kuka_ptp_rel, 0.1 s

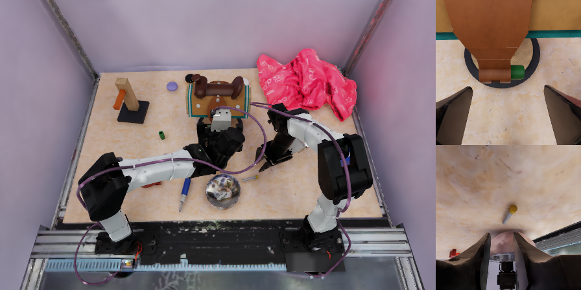R joints 16 99 65 -57 -14 78, 252 -154 57, -11 23 -97, -89 -46 -1, 30. L joints -59 99 68 -7 -50 -32, 326 -15 149, 91 -5 -42, -6 -100 1, 88. Camera -161 -26 951, 49 2 -87, 0 -100 -3

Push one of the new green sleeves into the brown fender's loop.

R: GRIP(30.1)
L: PTP_REL {A1 0.75, A2 1.01, A3 0.55, A4 0.66, A5 0.41, A6 0.60}
L: GRIP(87.9)
